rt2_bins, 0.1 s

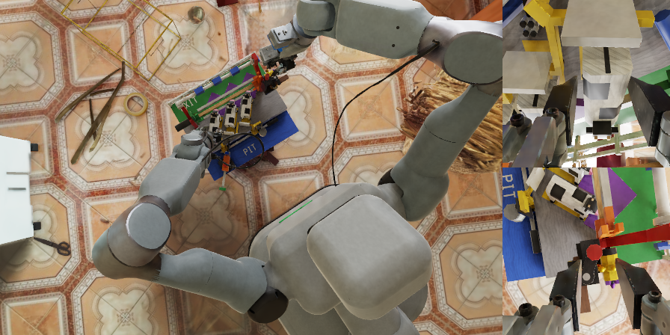R 480 -155 527, 5 32 -94, 99 -16 0, 28. L 461 89 372, 29 -32 -90, 65 76 -6, 38. Camera 223 91 1533, 4 -3 -100, -56 -83 0

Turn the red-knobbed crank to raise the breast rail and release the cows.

0 128 129 126 128 128 128 190 128 128 128 128 128 128 160
